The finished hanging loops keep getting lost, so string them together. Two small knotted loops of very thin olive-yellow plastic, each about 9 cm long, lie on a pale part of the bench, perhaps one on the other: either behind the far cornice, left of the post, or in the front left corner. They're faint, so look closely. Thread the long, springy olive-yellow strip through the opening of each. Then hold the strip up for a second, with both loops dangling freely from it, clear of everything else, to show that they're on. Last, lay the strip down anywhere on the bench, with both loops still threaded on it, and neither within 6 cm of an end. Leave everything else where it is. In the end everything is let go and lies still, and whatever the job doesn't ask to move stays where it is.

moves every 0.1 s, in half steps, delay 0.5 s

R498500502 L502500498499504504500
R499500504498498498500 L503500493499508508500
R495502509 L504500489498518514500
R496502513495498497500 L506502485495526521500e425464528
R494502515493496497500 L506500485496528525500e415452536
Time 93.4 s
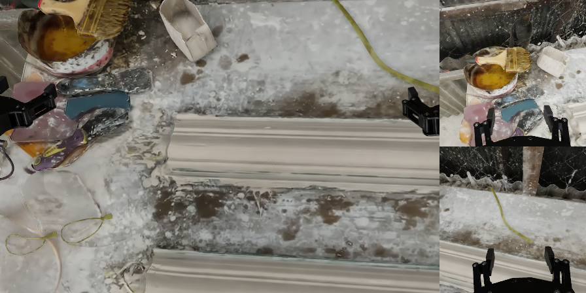C567 R532674328487559579599503514071e511666208 L398672340521558579597498475071e358664220

R495500517495496495500 L506500485496530527500
R495500517495496495500 L507502483498532525500
R493502517493496497500 L505502483498532525500
R495502517493496497500e506498527 L505504483498532525500
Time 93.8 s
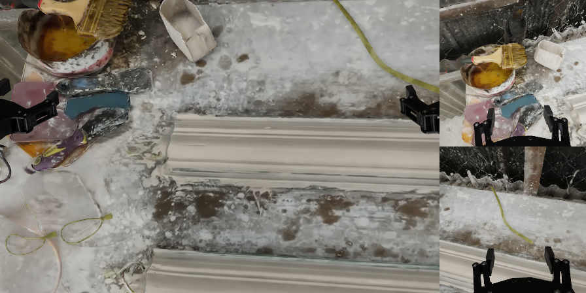C567 R531675329486561578599502515071e512666209 L398673338524561575594504467071e352661222

R495504517495496495500e502498526 L505502483500532524500
R491504518495496497500 L503504483500532522500e441416538
R490506516493496497500 L503506483500532522500e449416538
R494504515493496497500 L500508486501532522500
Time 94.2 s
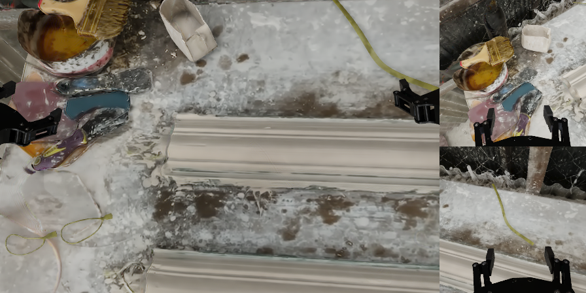C567 R530675332486564575598500518071e516665213 L400674335529568568582518447071e336650230

R495504517495496497500 L502508488501534520500
R495506517495496497500e502496524 L502510486501534520500
R494508515493496497500e500496524 L500508486501534518500
R490508516495496497500 L502510486501534518500
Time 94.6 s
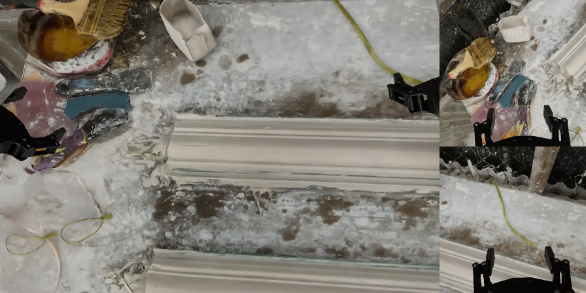C567 R528677335486568572598498521071e517664217 L402675331533573559564529429071e325636237

R493508517495496497500 L500510488503532518500
R494508515493496497500 L504510485503534516500
R494508515493496497500 L502512488503534516500
R494508515495496497500 L502512488504534515500
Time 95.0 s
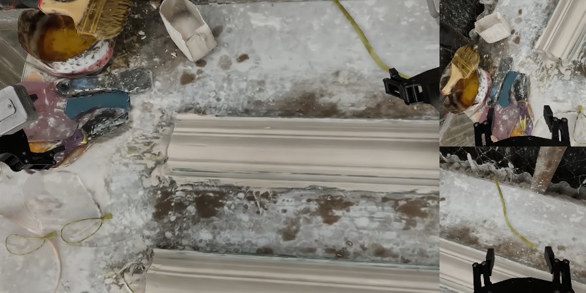C567 R527678338486572568597497524071e520663222 L404677327536578551539537416071e320625242

R494510515495496497500 L504512485504534515500
R494510515493496497500 L502514486504534515500
R494510515493496497500 L504514487504536514500
R496510515495496497500 L504514487504536514500
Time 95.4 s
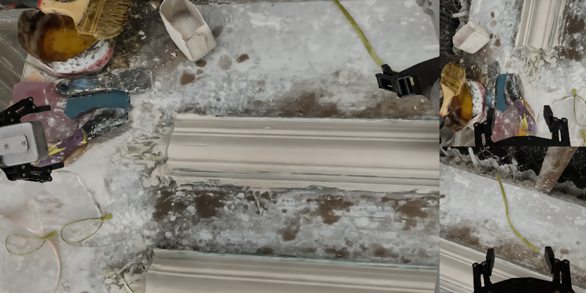C567 R525680341485575565596496527071e521662226 L405679323539582543511542410071e319620245

R496512513495496497500 L504514487506534513500
R496512513493496497500 L506514487506534511500
R496512515493494497500 L506516485506536511500
R496510515495494497500 L504516487506536513500
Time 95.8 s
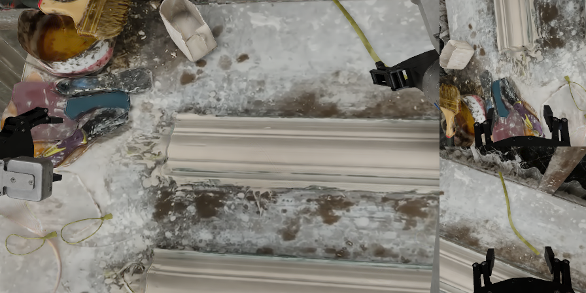C567 R524683344485578561595495530071e523660230 L406682320540585535482545412071e319618247

R496510513495496497500 L506516487506536513500
R496512513493496497500 L506514489506534511500
R496512513493496497500 L504516489506534511500
R496512513495496497500 L504516489508536511500
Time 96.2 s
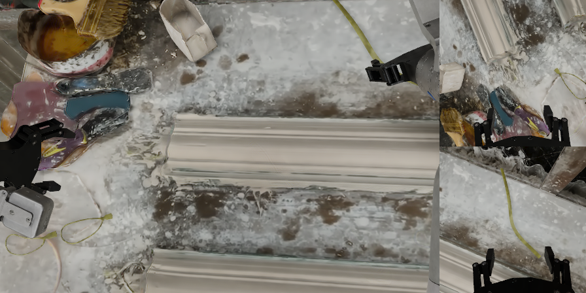C567 R523686346485580557594494533071e524658233 L407685317540587528456545423071e320618249

R496512513495494497500 L506516487508536511500
R496512511494494499500 L504516487506536511500
R498512512494496499500 L504516489506536511500
R498512512495496497500 L503516491508536511500
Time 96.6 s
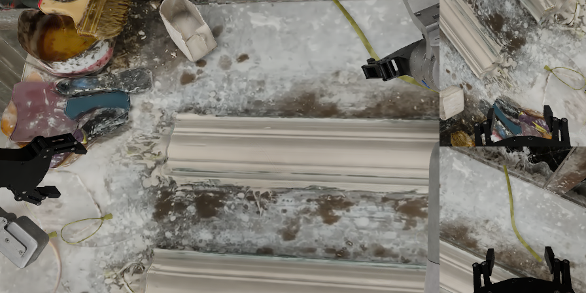C567 R521689349485583553593494537071e525656237 L408688314539590522433544440071e321619251

R496512511495494497500 L505516491508536511500
R494512511493494497500 L505516491508534511500
R496512511493496497500 L505516491508536511500
R498510511496496499500 L504516489506536511500
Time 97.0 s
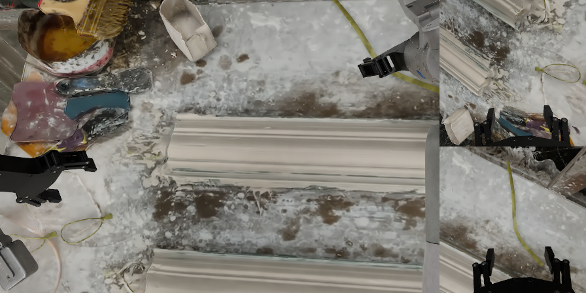C567 R520692351484585549591494540071e526654241 L409691311537592516417540463071e322620254

R496512511496494499500 L505514491506536509500
R495512509494494499500e511482518 L503514493508536509500
R495510509494496499500e511482518 L503514493508536511500
R504510510495496495500 L505514491506536511500
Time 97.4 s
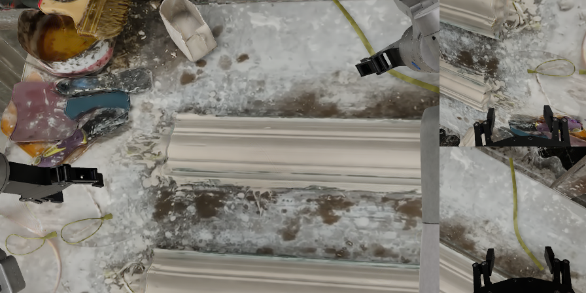C567 R520695353484588545590494544071e526652245 L410694309533594513407535489071e324621256

R500510510495496497500 L505514493506536509500
R497510509496494499500 L505514495506536509500
R497510507494494499500 L503512495506536511500
R497512507494496499500 L505512495504536512500
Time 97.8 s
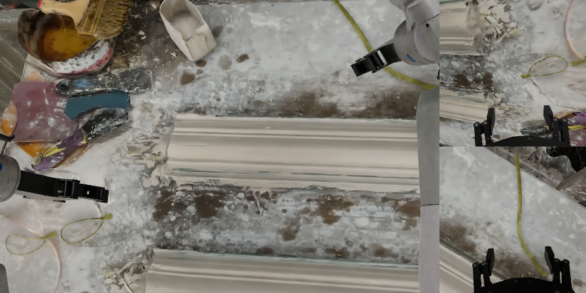C567 R518698354483590541588495547071e526650248 L410697307529595509405527516071e327622259

R495510509496496499500 L505512493504536510500e516490526
R495510507496494499500e507480519 L503512495504536510500e515484528
R497508507494494499500e509478519 L500512498504538512500
R509508505493496495500 L502510498504538510500
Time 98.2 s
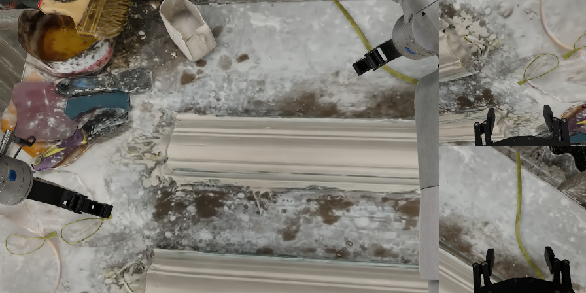C567 R518700356484592537586495550071e527647252 L411700305523597506411518542071e330623263

R503506506495496497500 L503510495504536510500
R497508505496494499500 L503512495502536510500e521454543
R497508505494494499500 L500510498502538512500e524442549
R499508504494494499500 L495506507504538512500
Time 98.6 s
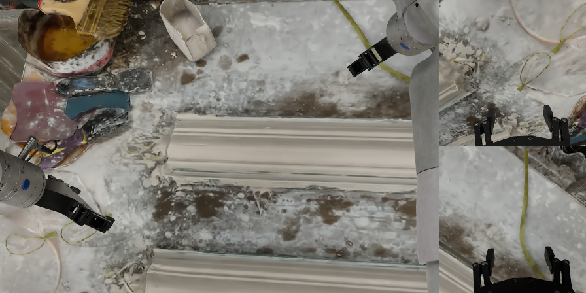C567 R517703357483593532584497554071e527645255 L411703304517599503425511565071e333622268

R499504504496494499500 L499506504502536512500
R498504502496496499500e505478517 L498508500500534512500e535450539
R498506502494496499500e505476517 L498506502502534510500e539444540
R509504503495496497500 L497502507501526508500
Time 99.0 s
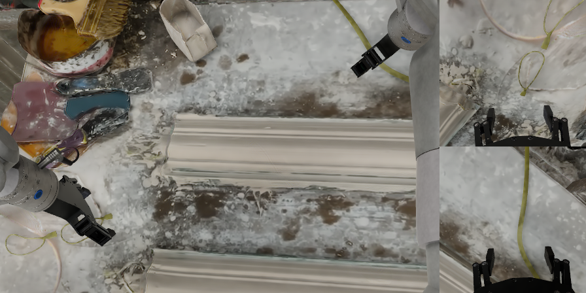C567 R517705357484595528582498557071e526641259 L412706302511599501445505584071e337618274

R503498504 L497502505501516506500
L501502504502508502500
Le509482509
Le509484507
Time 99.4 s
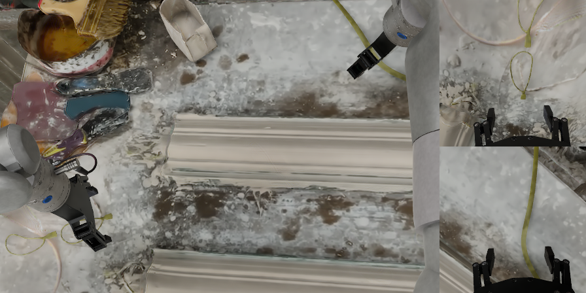C567 R516707357483596523580500560071e526638262 L411707302504600500469502595071e343609281

L499498504
hold
hold
hold
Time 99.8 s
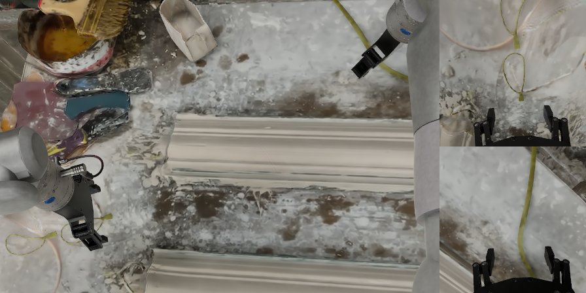C567 R517707358484596522579500561071e526637264 L411708302501600500479500598071e346604285

hold
R500506500500500500487 L500504500500500500487
R500510502500500500487 L500508500500500500487
R500514502498500500478 L500514502500500502478e520482513
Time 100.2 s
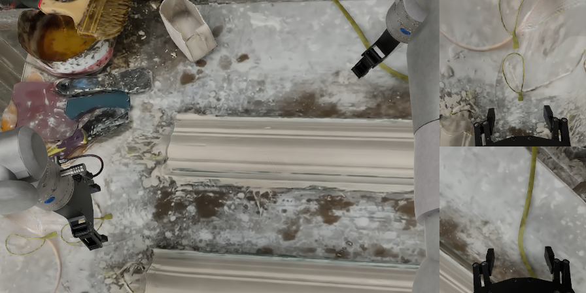C567 R517707358483596522579500561071e526636264 L411708303501600500479500598071e347602285

R501518504498500498484 L499520504500500502484e527478516
R503518506500500498477 L498518511500500502477
R501520504500500498484 L497520509500498500485
R503520504500500498481 L499520506500500500481
R501518504500500500488 L499522504500500502488e522488513
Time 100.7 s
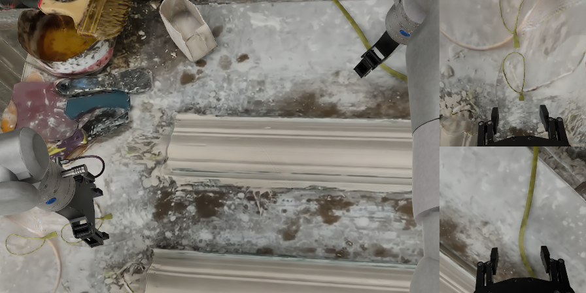C567 R517709358483596521579500561058e525637264 L412709302501600500479500598057e348602286

R502510502500500500493 L498514502500500500493e522482513
R502508502e503492506 L495508507
R501510504e501490506 L497510505
R510510500 L498510502
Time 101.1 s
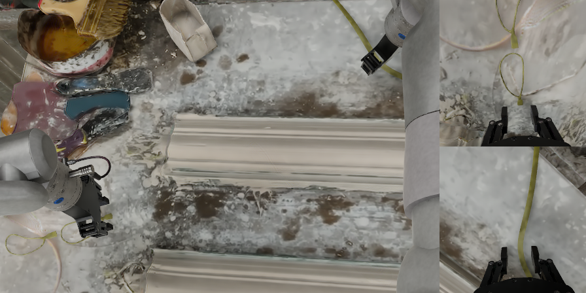C567 R517713358484597520579500562031e523636266 L412713304501600500479500598031e351600288

R504510501 L498512500
R500512500 L498514502
R500508500 L498510502
R502506500 L498506500
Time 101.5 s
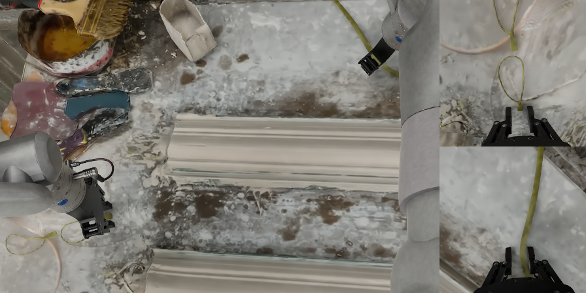C567 R516715359483596520579501562022e522635267 L412715304501600500479500598022e354599289

R502508500 L498506500
R502506500 L498506500
R502506498 L498504502
R501506496 L498504500
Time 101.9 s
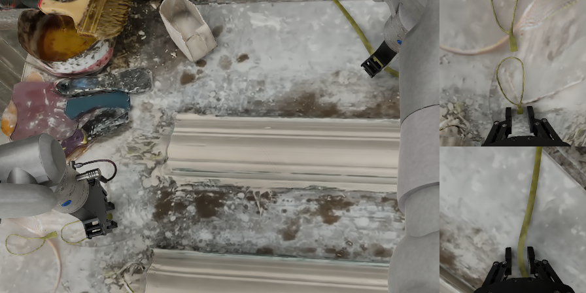C567 R517717359484597520579500562022e521635268 L412717304501600500479500598022e355600290

R501506496 L498504500
R501506496 L498504500
R501506496 L498504500
R501506496 L498504500
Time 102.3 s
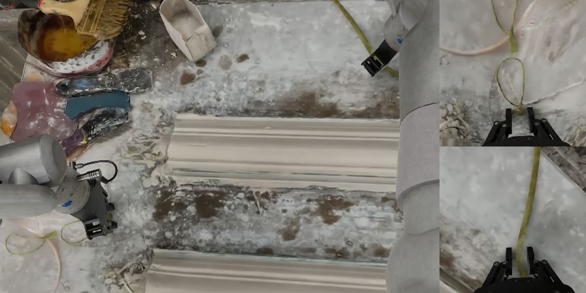C567 R517717359484596521579500562021e521634268 L412718304501600500479500598021e355600290

R501506496 L498504500
R501506496 L498504500
R501506496 L498504500
R501506496 L498504500
R501506496 L498504500
R501506496 L498504500
R501506496498502500495 L498504500500500502495
R501506496498502500495 L498504500500500502495
R499508496498500500494 L498506500500500500494
R499508496498500500494 L498506498500500500494
R499508494498500500494 L499506496498498500494
R497508494498500500495 L499504494498498500495
R499506494498500500495 L499504492498500500495
R499506494498500500495 L499504492498500500495
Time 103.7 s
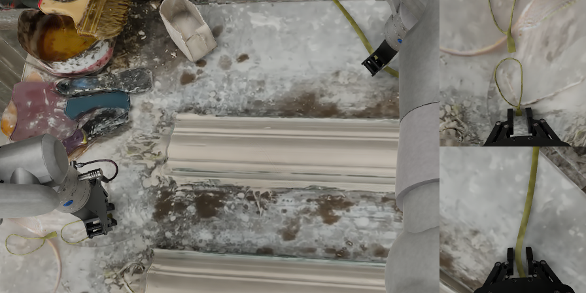C567 R518717360484596521579500562017e521634268 L412718305500600501479499598017e356600290

R499506494500500500495 L499504492498500500495
R499504496500500500495 L499502494498500500495
R499504496498500500495 L499502494498500500495
R499504496498500500507 L499502494498500500507
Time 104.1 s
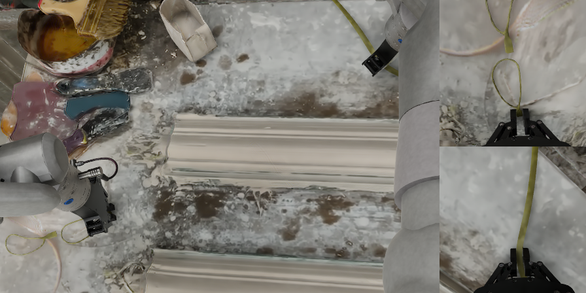C567 R518718360484596521579500562009e520634269 L412718305500600501479499598009e356601290

R499504496 L499502494
R499504496 L499502494
R499504496 L499502494
R499504496 L499502494
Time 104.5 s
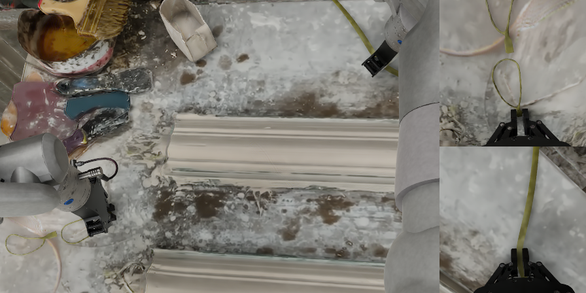C567 R518718360484596521579500562007e520634268 L412719305500600501479499598008e356601290

R499504496 L499502494
R499504496 L499502494
R499504496 L499502494
R499496496 L499494494
R499488496 L499484494
R502468498500496500500 L500460498
R503448504500492500500 L499442506
R504440501498480502500 L501438508503494495500
R502436502499472504500 L501442508503488493500e476458488
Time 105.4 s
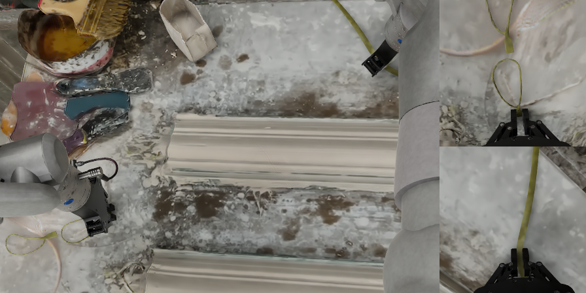C567 R517718359484596521579500562008e521634268 L412719305500600501479500598008e355600290

R500434500499466506500 L499454508502478489500e471466484
R497438494499464506500 L500462510504470487500
R492440491501464508500 L497470507504466485500
R490444485502464510500e536440508 L503470506503464481500
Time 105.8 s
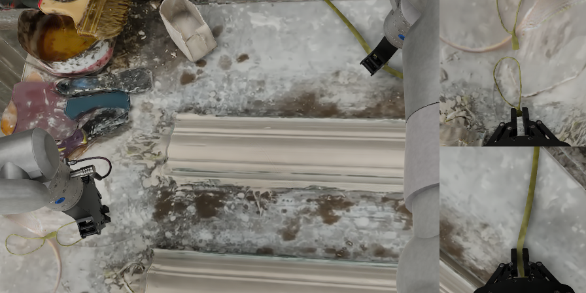C567 R516712357481597517575503566008e523633268 L412711303501600499478501598008e353596289

R490446477501464508500 L501474504499464482500
R496448474503464506500 L500474502497466482500e461494470
R483452468504464510500 L501476504497466482500e463494469
R478454465504464510500 L497476505499464484500
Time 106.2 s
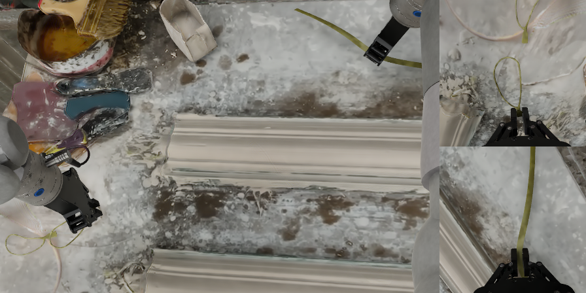C567 R513701355471595509555509583008e527626270 L412703303508600501461503592008e346592285

R471458458506464511500 L499478504497466484500
R469462456506466513500 L500480502495468483500
R481476471504480510500 L499486504498480490500
R479480471505480507500 L498488502496480490500
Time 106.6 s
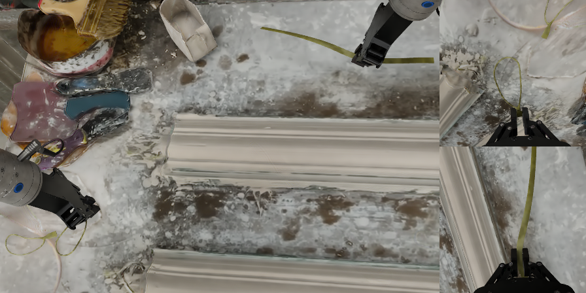C567 R508692349461592499530514594008e534615270 L413698303521598503440511579008e337592278

R463474457506474513500e522478484 L502484502494474485500
R468478463504478512500e518476487 L498488502496480488500
R472480464506480509500 L498490502496480490500
R461480456506478513500 L500488500494476487500
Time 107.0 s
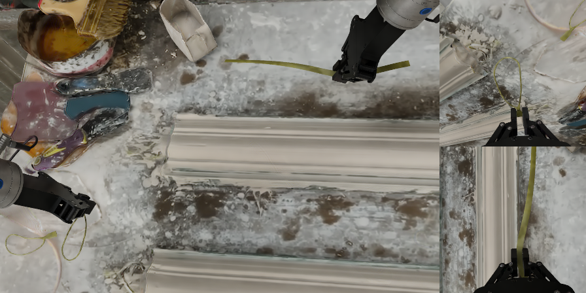C567 R501685340453588491506513599008e540607268 L413694303531595506425521563008e330593272

R465484457506480513500 L498488500494480489500
R463486457506480513500 L500488502492480487500
R456486450506480515500e518482485 L504486501492476485500
R463488459506484511500e513478490 L500490502494480487500
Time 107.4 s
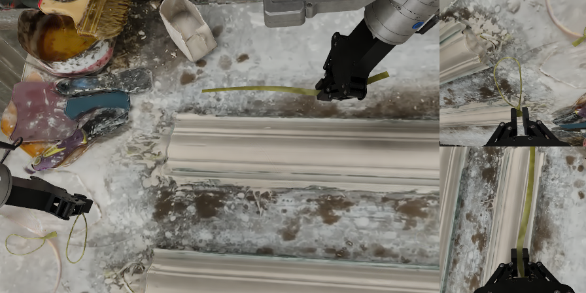C567 R495682332448584485489511599008e543604265 L413692303539592508418530549008e326593268

R479488471505488505500 L500490500490478485500
R476488476505490507500 L502488500487470482500
R485492484503494506500 L502488502487470482500
R495496495 L504488499485472480500
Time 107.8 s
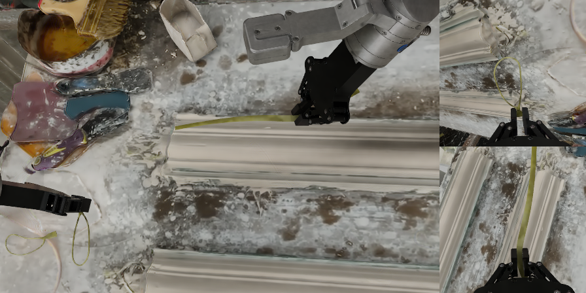C567 R487679322443580480473505596008e547604262 L414690302546588509415541534008e323594263

R498496500e497476507 L504488501482472479500
R498496500e495472509 L502490502483470480500
R501494506 L501492504483470480500
R497492505 L504492499480474479500
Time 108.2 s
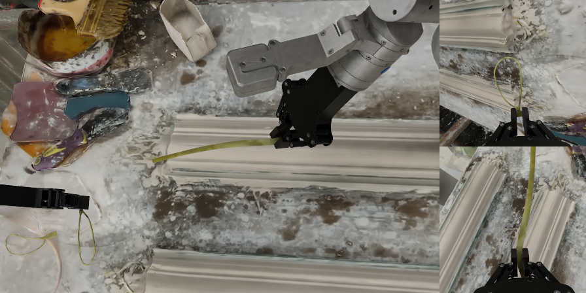C567 R481678315441577477465501594008e549601260 L415688302554583511416553514008e320596258

L504494501480474479500
L503494504481474481500
Re493476509 L502496502479476481500
Re491474509 L502496502478476479500
